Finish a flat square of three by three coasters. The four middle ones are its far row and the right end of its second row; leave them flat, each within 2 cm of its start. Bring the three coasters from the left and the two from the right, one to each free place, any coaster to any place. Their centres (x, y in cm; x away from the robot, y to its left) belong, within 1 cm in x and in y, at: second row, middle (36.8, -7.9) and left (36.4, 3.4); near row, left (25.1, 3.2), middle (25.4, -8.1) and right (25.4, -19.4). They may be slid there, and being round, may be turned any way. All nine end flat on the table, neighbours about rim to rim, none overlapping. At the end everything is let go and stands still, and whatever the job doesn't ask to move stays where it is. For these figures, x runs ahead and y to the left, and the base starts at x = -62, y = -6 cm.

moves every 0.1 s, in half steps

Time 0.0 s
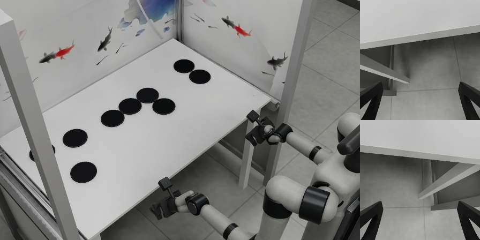C546 R583893611463567565571475566089e652839517 L479895512442567546574519565090e565839434

R497490503506498506500 L493482502501504501500 B500500497
R494480503513496512500 L484462502504506504500
R493462502525494521500 L477442498506508500500
R497456497529492525500 L473432496507508496500
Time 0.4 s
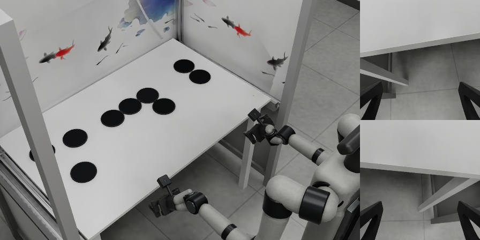C546 R581887612454554571572475565089e655840514 L477889512445567550577517562090e563838432

R500438486535490530500 L470432488504500490500
R502422480541488533500e537522444 L478438488501496482500
R506410464542486534500e538520437 L493458487498492479500
R510410452540484533500 L494468486495490479500
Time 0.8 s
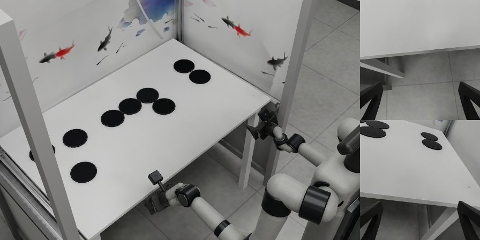C546 R581869608439520577572474564089e663843504 L474880508453575546576508565090e558836432

R511404433540482533500 L500482486492488479500
R518400426540482533500 L503486489494488480500
R526396412542480534500 L505490491492488482500
R529396403542480534500 L507498484488486481500
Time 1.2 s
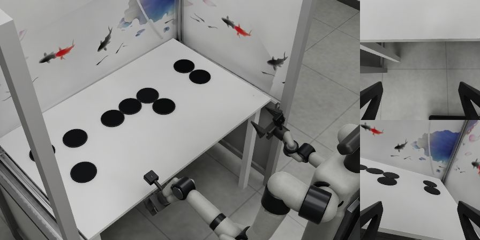C546 R584847593429481568570472565089e671844495 L476879505461584537571502570090e556834436

R537400392539480532500e539498441 L507500487488486481500
R539400386539480532500e535496442 L505498489488486483500
R546404379538478533500 L507500487487486485500
R549412376536478532500 L511504486487486485500
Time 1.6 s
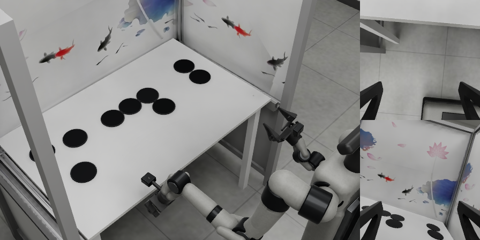C546 R592826570429447547568469567089e679843485 L478880502470592526565499576090e554831443

R556418374535478530500 L508502491490488488500
R557422373533478529500 L504502493493490490500
R563428372532480530500 L500498497496494496500
R567430371532480530500 L496496496
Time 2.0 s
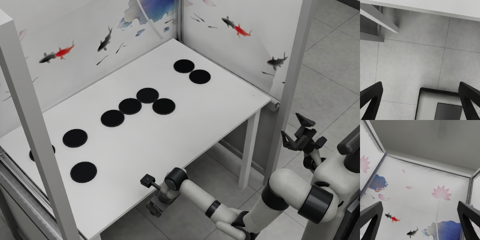C546 R604810545439424522565468569089e686840478 L480881501475595521561499579090e554830447

R564446389526482525500 L496498496
R556458407522484521500 L496498496
R541472434515488517500 L494498497
R531480450512490511500 L494498497
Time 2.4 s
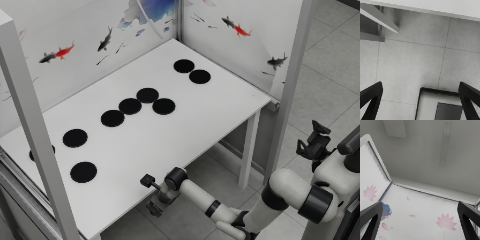C546 R613802528449414505562467571089e691837473 L480881501475595520560499580090e554830447

R518490473506494506500 L496498499
R508496488
R503498497
R503498497
R503498497
R503498497
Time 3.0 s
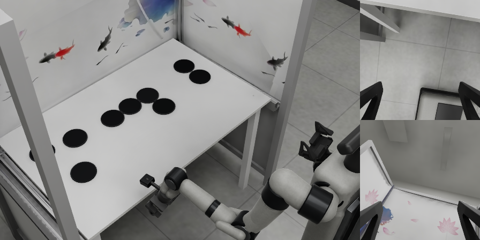C546 R614801526450414503561467572089e692836473 L479881501474595520560500580090e554830448

R501498496
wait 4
B505500501
B510501502
B515501502
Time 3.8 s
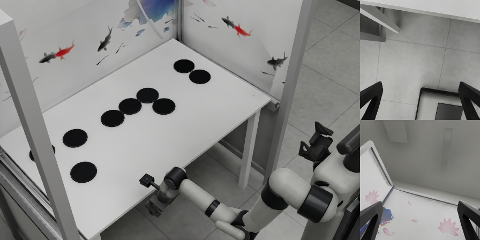C546 R614801526450414503561467572089e691836474 L479881501474595520560500580090e553830448

B518501502
B519501502
B519502502
B519502502
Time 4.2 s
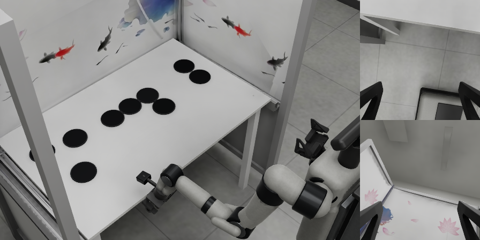C546 R611801530450414503561467572089e688836477 L475881504474595520560500580090e550830452

B520502502
B520502502
B520502502
B520502502
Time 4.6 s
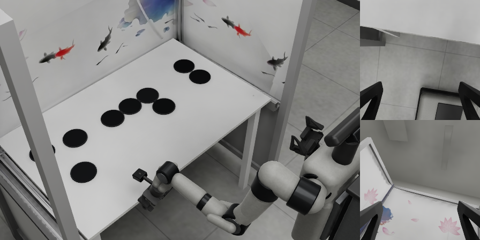C546 R607801533450414502561467572089e684836481 L472881507474595520560500580090e546830455

B519502502
B519502502
B519502502
B519503502
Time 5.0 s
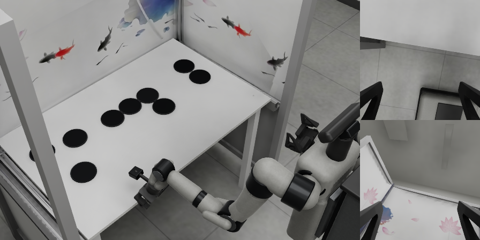C546 R603801536450414502561467572089e681836484 L468881510474595520559500580090e543830458

B519503503
B519503503
B520502502
B520502502
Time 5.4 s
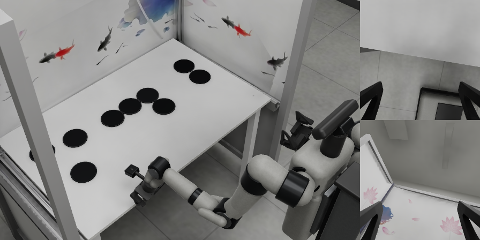C546 R599801539450414502560467572089e677836488 L464881512474595520559500581090e539830460

B520502502
B519502502
B519502502
B519502502
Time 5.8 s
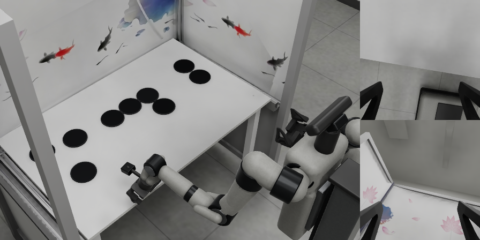C546 R595801543450414502560467573089e673836491 L460881515474595520559500581090e535830464

B519502502
B520503503
B520503503
B520503502
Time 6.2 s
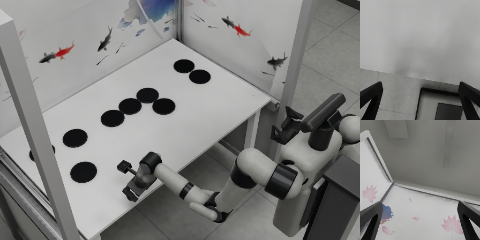C546 R591801546450414501560467573089e669836495 L456881518474595519558500581090e532830466

B519502502
B519502502
B519502502
B519502502
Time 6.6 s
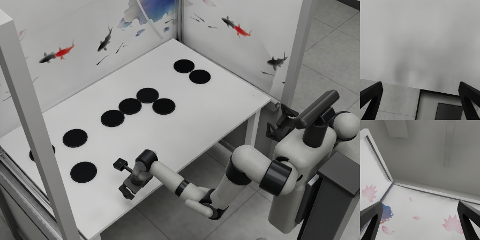C546 R587801549450414501559467573089e666836498 L452881520474595519558500582090e528830469

B520502503
B520502503
B520502503
B519503502
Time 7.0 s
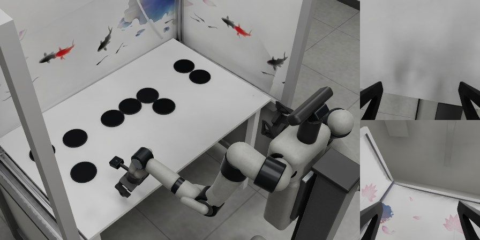C546 R583801552450414501559467574089e662836502 L448881523474595519557500582090e525830472

B519503502
B519503502
B519502502
B519502502
